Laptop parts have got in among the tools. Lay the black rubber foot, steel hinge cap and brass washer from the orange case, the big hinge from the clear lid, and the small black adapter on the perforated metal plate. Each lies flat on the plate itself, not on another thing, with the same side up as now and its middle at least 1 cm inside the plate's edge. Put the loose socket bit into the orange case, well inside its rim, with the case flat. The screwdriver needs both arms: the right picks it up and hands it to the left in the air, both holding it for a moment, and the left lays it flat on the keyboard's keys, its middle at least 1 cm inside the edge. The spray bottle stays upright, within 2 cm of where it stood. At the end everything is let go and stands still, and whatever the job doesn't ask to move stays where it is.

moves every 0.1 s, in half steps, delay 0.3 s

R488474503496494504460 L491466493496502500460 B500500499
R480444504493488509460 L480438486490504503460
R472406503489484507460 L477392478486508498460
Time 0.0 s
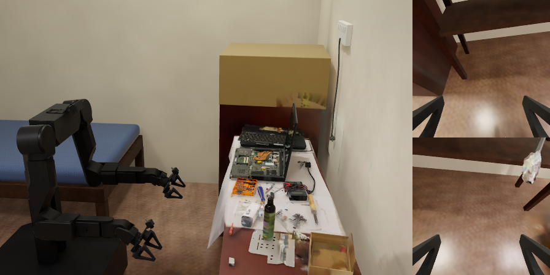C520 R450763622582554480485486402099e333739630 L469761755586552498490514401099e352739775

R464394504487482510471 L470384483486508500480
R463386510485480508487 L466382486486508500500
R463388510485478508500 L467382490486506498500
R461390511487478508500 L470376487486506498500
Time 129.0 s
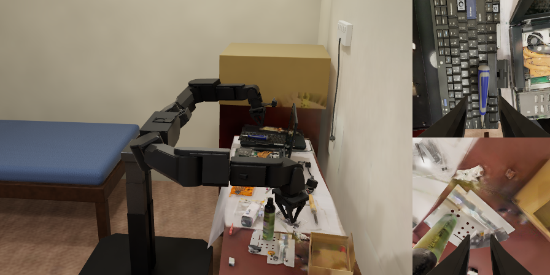C520 R565678545508600505551500414024e485622545 L569673770528596496473504404037e484629807

R488532487
R500526496
R498532498
R496520498
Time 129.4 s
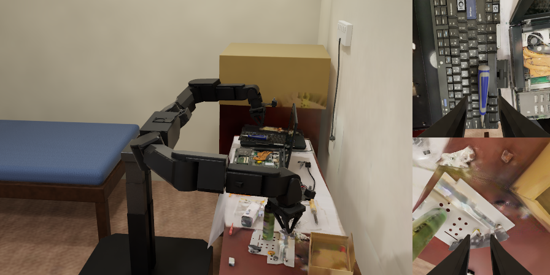C520 R563684541508600506550501413024e483624543 L569673770528596496473504404037e484629807

R496514496
R498510496
R496512496
R496510496
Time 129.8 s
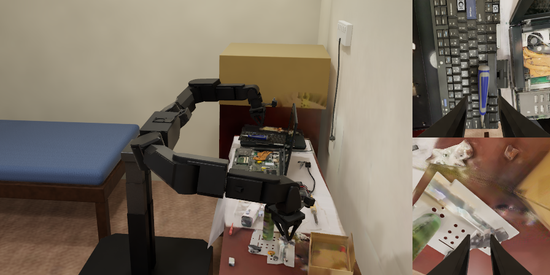C520 R563690541509599506549501413024e484626543 L569673770528596496473504404037e484629806

R498508498
R498508498
R498508496e493512493
R498504496e493512493
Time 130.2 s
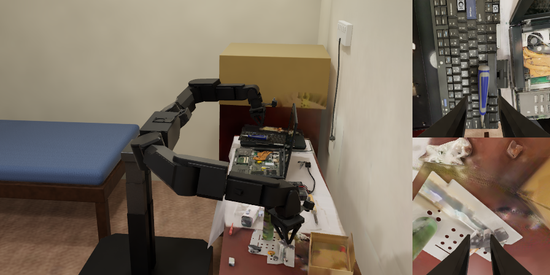C520 R563694541509599506549501413024e484628542 L569673770528596496473504404037e484629806

hold
R504486498
R504486500
R502486498
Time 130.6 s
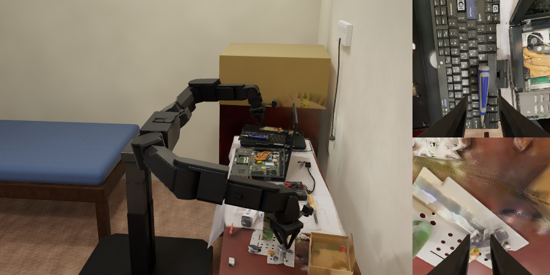C520 R562698541507600506549501413024e485630542 L569673770528596496473504404037e484629806

R502488498
R502492498
R502494500
R502494500
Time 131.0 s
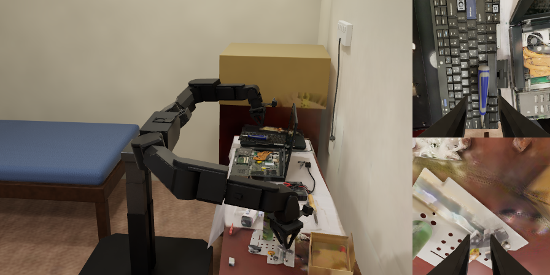C520 R562697540508600506549501413024e484630542 L569673770528596496473504404037e484629806

R502494500
R502494500
R502496500
hold
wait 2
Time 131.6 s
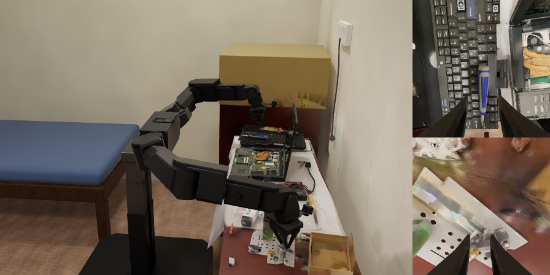C520 R562697540508599506549501413024e484630542 L569673770528596496473504404037e484629806

R500504500
R500512500
R498516500
R496518500
R496520500
R494524501
R492524501
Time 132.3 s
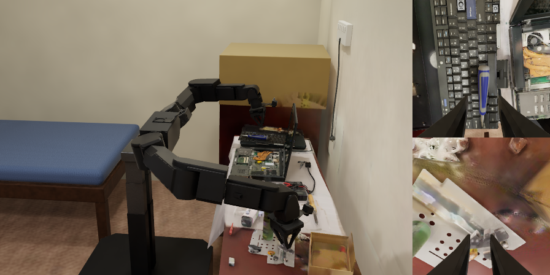C520 R563697540510599505549500413024e484630542 L569673770528596496473504404037e484629806

R492522501
R494516501
R494516501
R494516501
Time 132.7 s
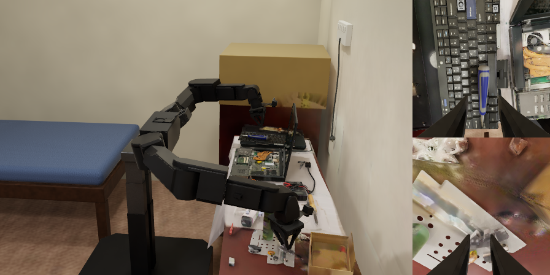C520 R563698540511599505549499413024e484630542 L569673770528596496473504404037e484629806

R494516501
R496512500
R498506500
hold
hold
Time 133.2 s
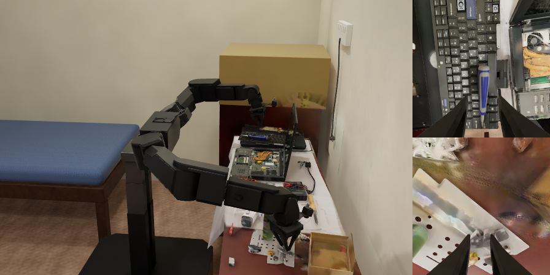C520 R563699540510599506549500413024e484631542 L569673770528596496473504404037e484629806

hold
R500500500500502500514
R500500500500502500509
R498500502500500500508
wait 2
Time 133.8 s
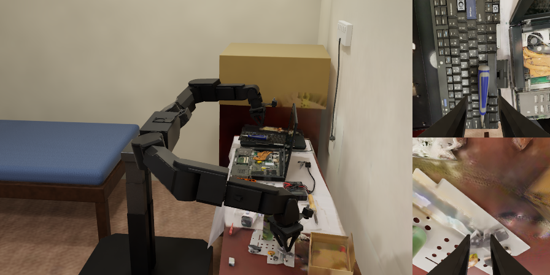C520 R562700540509599505548500413024e484631542 L569673770528596496473504404037e484629806

hold
R500486498
R500474500
R502448500
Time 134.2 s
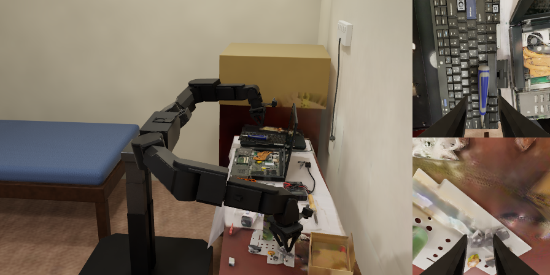C520 R562700541509599506549500413032e484631542 L569673770528596496473504404037e484629806

R506426501
R512394501501500494500
R514378502
R530396519501488492500
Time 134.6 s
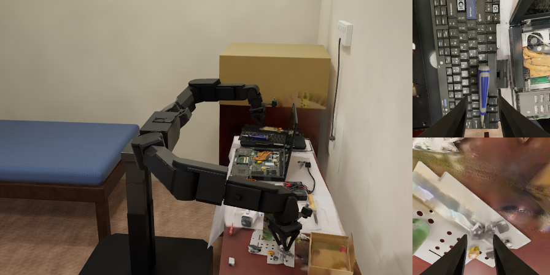C520 R561698540506600504548501413032e484630541 L569673770528596496473504404037e484629806

R545426537499476490500
R553460556497468492500
R553472560497464492500e553470538
R553482560497466492500e555472542
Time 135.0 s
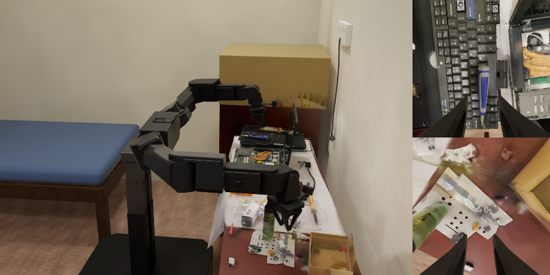C520 R562679541507600505554500416032e483624543 L569673769528596496473504404037e484629806

R549484557495466495500
R539482554495466493500
R532488553495466493500
R519492554497464494483
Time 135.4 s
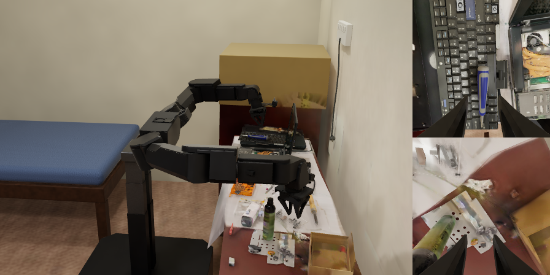C520 R570677551510599506572497430032e491621548 L569673769528596496473504404037e485629806

R512498551495464495483
R504498548495464495491
R498498549497462494500e507492509
R492500551497460494500e505494505
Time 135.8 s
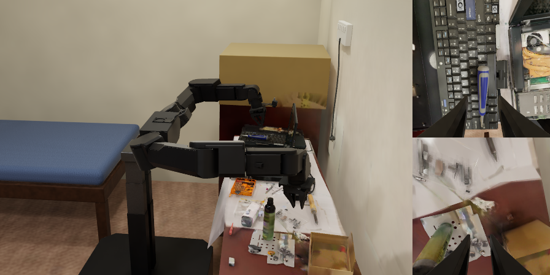C520 R575674562514599506588491454019e497619553 L569673769528596496473504404037e485629806

R488494550496460496500
R484492550497460494500
R482496549497462492500
R474504549498460496500
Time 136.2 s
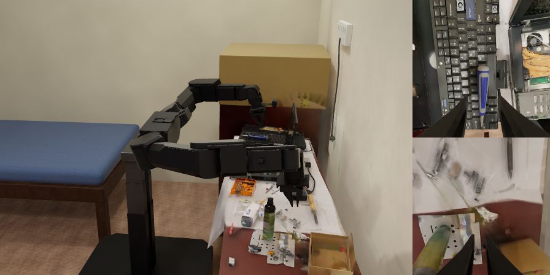C520 R573676568515599507597487479014e497620553 L569673769528596496473504404037e485629806

R471504542498462496500
R473500541499464494500
R471502542499462494500
R472506538497462494500
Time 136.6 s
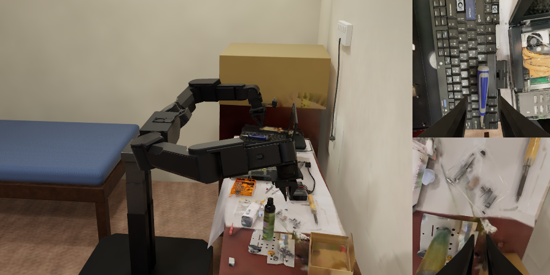C520 R569675577517598507598483507014e496623551 L569673769528596496473504404037e485629806

R472504540499460494500
R470494538497458494500
R474494537495458491500
R473528529497474494500
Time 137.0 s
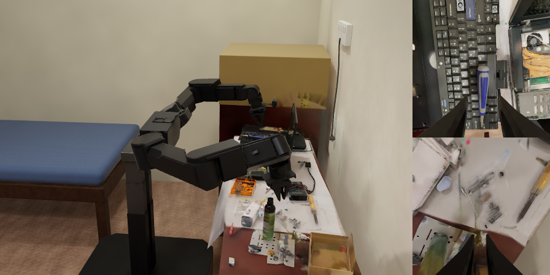C520 R564679583517598511593481532014e494626548 L569673769528596496473504404037e485629806

R473546525502486498500
R475560509500494504500e492496497
R484542502e494478503
R485524496
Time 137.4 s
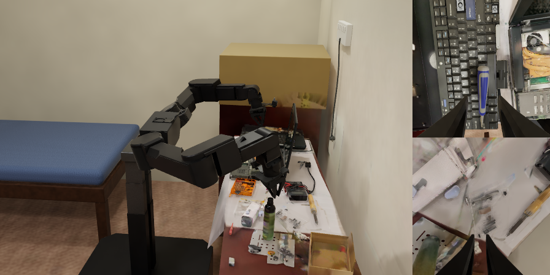C520 R560681589521597513582476551014e491624547 L569673769528596496473504404037e485629806

R496512502
R496516500
R496516498e501484506
R496522496e501480508
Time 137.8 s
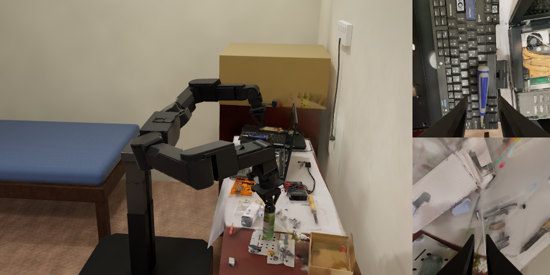C520 R557690589519597513582477553014e490624547 L569673769528596496473504404037e485629806

R495512491
R504500500
R504502500
R502504500
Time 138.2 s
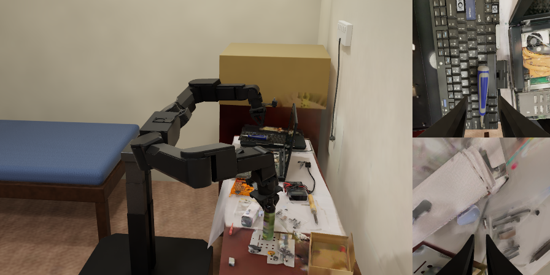C520 R555696588517598513582479552014e490624547 L569673769528596496473504404037e485629806

Re501486506
Re501484506
R498494498
R503488506
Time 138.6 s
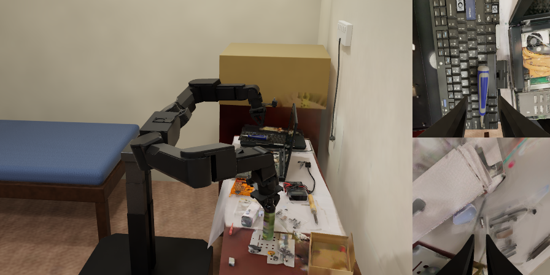C520 R556696588519597513582477553014e490623547 L569673769528596496473504404037e485629806

R505488505
R505488505
R502490504
R502494504
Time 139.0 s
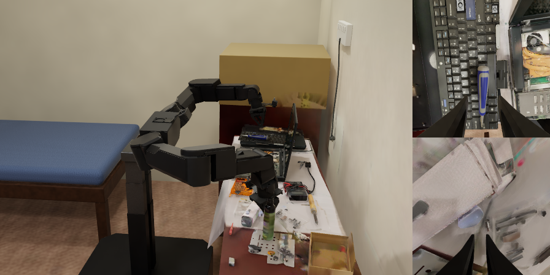C520 R555698587518598512582478553014e490623547 L569673769528596496473504404037e485629806

R500498504
hold
hold
hold
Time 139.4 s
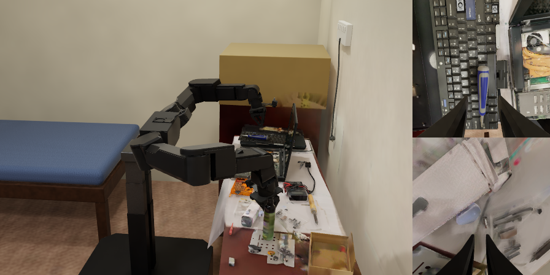C520 R556697587519597512582478553014e490622547 L569673769528596496473504404037e485629806

R505506507
R507510509
R505512507
R502516502
R502520500
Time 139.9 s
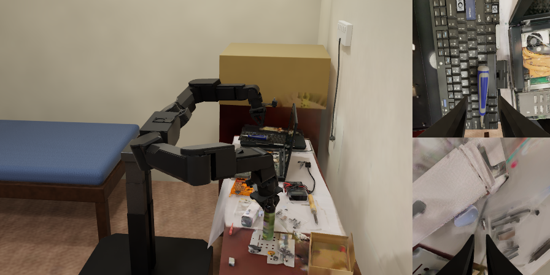C520 R556697588519597513582477553014e490622547 L569673769528596496473504404037e485629806

R500522500e511500507
R500524502e513502509
R500522502
R502514502
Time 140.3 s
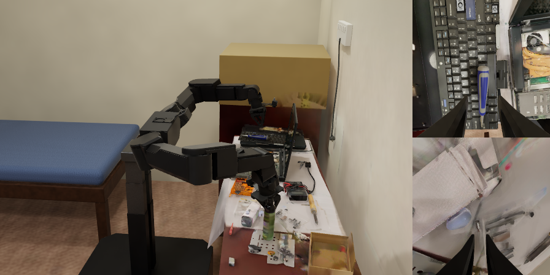C520 R558697590520597514581475553014e491622548 L569673769528596496473504404037e485629806

R500510500
R500510498
R498510498
R500512498
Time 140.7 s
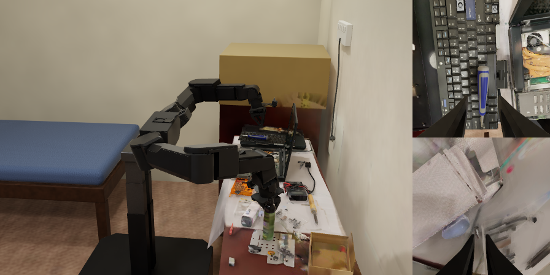C520 R558699591520597513581476554014e493622549 L569673769528596496473504404037e485629806

R498512498
R500508498
R500504498
R502502498
hold
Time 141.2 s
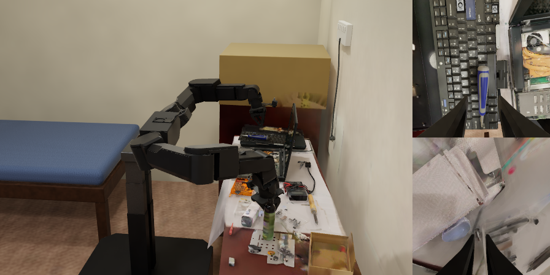C520 R558700591519597513581476554014e493622549 L569673769528596496473504404037e485629806

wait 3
R498492498
R500482498
R498480496
R498482496
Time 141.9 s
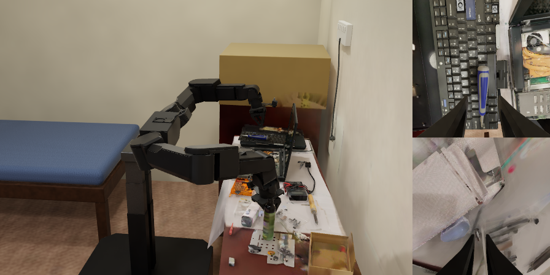C520 R558700591519597513581477553014e493622549 L569673769528596496473504404037e485629806

R496486496
R495486495
R497492494
R499496494
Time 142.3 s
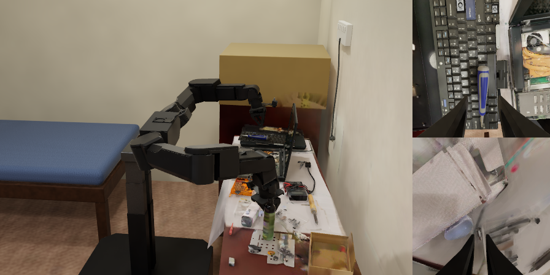C520 R557700590518598513582478553014e493622549 L569673769528596496473504404037e485629806

R497502492
R497506492
R495504493
R495502493
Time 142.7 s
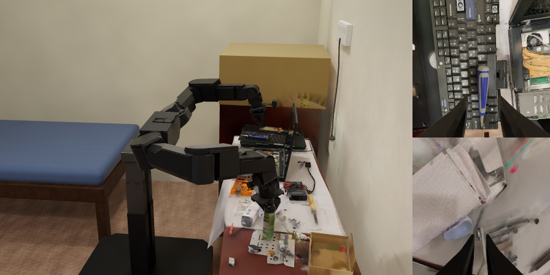C520 R557700590518597513582478553014e493622549 L569673769528596496473504404037e485629806

R495502493
R495502493
R495502493
R495502493
R493502493
R495500495
R496500496
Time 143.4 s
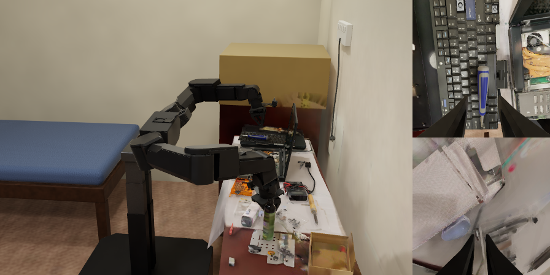C520 R558700590519597514582476553014e493622549 L569673769528596496473504404037e485629806

R498500496
R498500498
R502500500
R504500504
R509500507
R511500509
R511502511498498502509
R514502512500498502509
R514502512500498500506
R511502509
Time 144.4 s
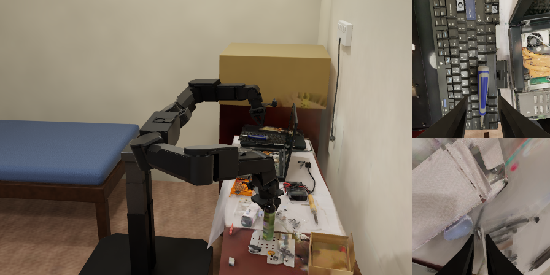C520 R557700590519597513581477553016e493622549 L569673769528596496473504404037e485629806

R509502509
R509502509
R509502509
R507502507
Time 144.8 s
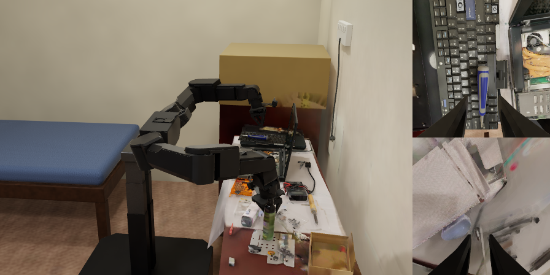C520 R558701590518597513581478553023e494622549 L569673769528596496473504404037e485629806

R507502507
R505502507
R503502506
R503500506
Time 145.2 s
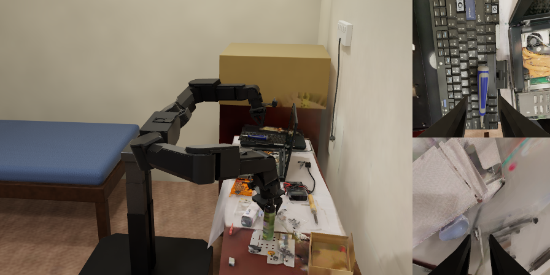C520 R558701590519597513581477554023e494622550 L569673769528596496473504404037e485629806

R503502506
R502494502
R500484500
R502484500
R504486500
R511486505
R517486508
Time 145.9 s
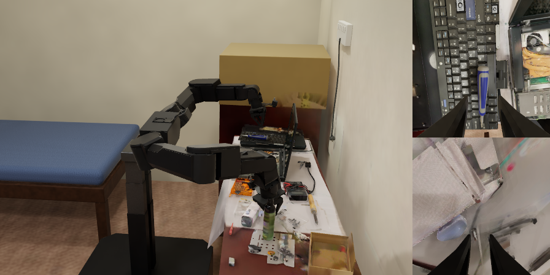C520 R559701590518597513581478554023e494622550 L569673769528596496473504404037e485629806

R520486512
R518488512
R515488510
R515490510
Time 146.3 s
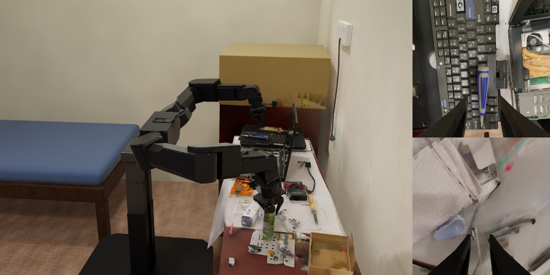C520 R560700591518598513581478554023e495622551 L569673769528596496473504404037e485629806

R511490509
R507490507
R504476504
R502464504
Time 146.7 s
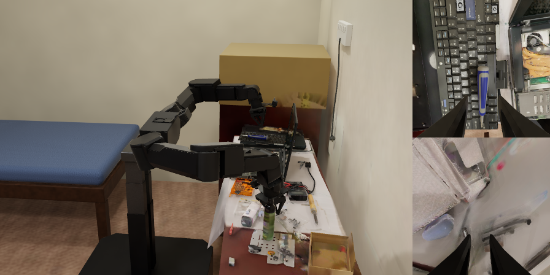C520 R561700592518598512581479555023e497621552 L569673769528596496473504404037e485629806

R504462504
R504462502504502496500
R498468496504502496491
R493474493504502496491
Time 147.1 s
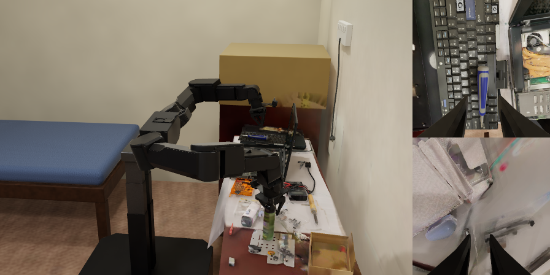C520 R561700592516598511581480555023e497621552 L569673769528596496473504404037e485629806

R491478493504502496495
R491480495
R490480497
R489480495
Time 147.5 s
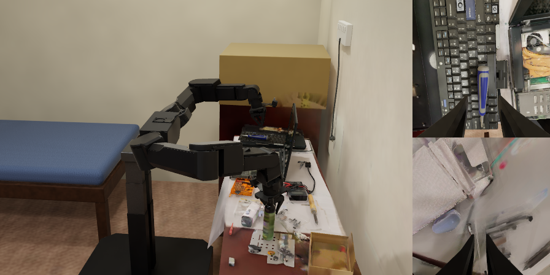C520 R560699590516598512582480554014e496621552 L569673769528596496473504404037e485629806

R491482493503500494500
R493482495
R496480496
R502480498
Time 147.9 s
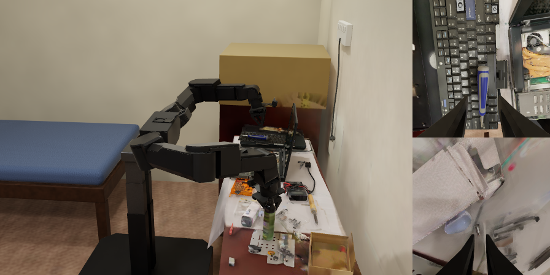C520 R557699590516598513582480553014e494621550 L569673769528596496473504404037e485629806

R506478499
R506478497
R506478497
R506478499
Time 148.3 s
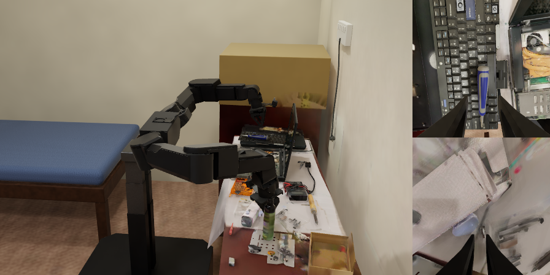C520 R556699589516598513582480554014e492621549 L569673769528596496473504404037e485629806

R504484500
R500492500
R500496500
hold
hold
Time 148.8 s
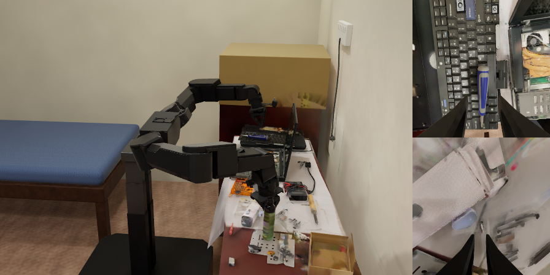C520 R556697589517598513582478553014e491621549 L569673769528596496473504404037e485629806

hold
R500504502
R500512502
R496512500
R494516501
R496518500
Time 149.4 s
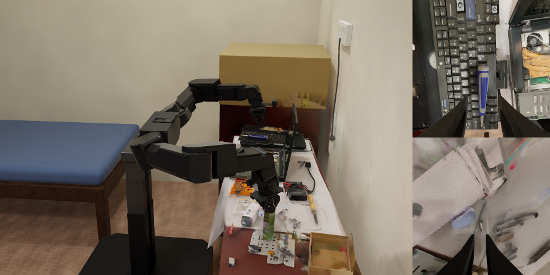C520 R556697589518597513582477553014e491621548 L569673769528596496473504404037e485629806

R496518500
R492522501
R492522501
R492520501
